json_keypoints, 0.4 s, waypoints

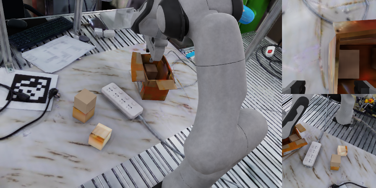R 590 -274 120, -1 0 -100, -92 39 1, 64. Camera -90 470 815, 47 -54 -69, -56 -79 24
{"arm": {"points": [590.7, -273.6, 239.9, 628.4, -290.1, 119.7, 551.6, -257.3, 120.1]}}

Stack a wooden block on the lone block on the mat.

{"arm": {"points": [551.2, -261.0, 276.7, 617.6, -289.6, 169.5, 531.1, -252.2, 149.2]}}
